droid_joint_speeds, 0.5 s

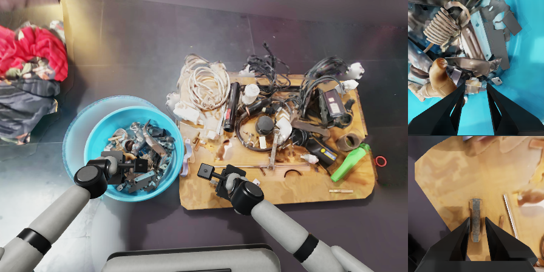R joints -10 36 -45 -106 -18 58 -45, 387 -108 19, 9 19 -98, 92 -39 0, 31. L joints -24 41 -48 -86 -33 27 -62, 439 237 25, 1 0 -100, -100 -1 -1, 43. Camera 262 -2 891, 33 -5 -94, -4 -100 4

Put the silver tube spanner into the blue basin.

[0.01, 0.00, 0.00, -0.01, 0.00, 0.00, 0.01, 1.00, 0.00, 0.01, 0.00, -0.01, 0.00, -0.01, 0.00, 0.49]
